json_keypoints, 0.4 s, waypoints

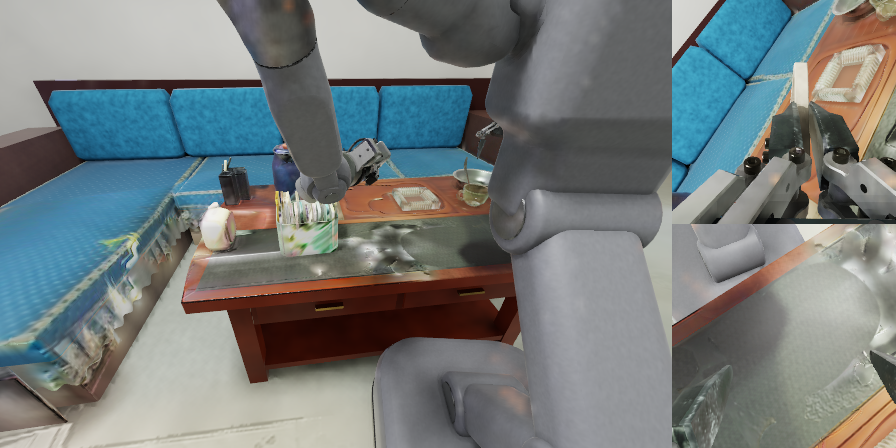R 349 -53 283, -43 27 -86, 34 93 13, 88. L 244 316 303, 89 -42 -20, -43 -57 -70, 8. Camera -485 389 550, 85 5 -53, 6 -100 0
{"right": {"points": [400.6, -86.1, 386.0, 331.1, -103.4, 275.7, 367.7, -3.0, 289.5]}, "left": {"points": [137.2, 365.5, 327.0, 237.6, 307.7, 292.8, 249.7, 323.8, 312.5]}}

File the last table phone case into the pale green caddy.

{"right": {"points": [400.2, -86.2, 385.6, 329.9, -102.8, 275.6, 367.6, -2.5, 289.5]}, "left": {"points": [125.9, 426.7, 375.3, 234.2, 399.4, 330.3, 240.4, 416.0, 339.5]}}
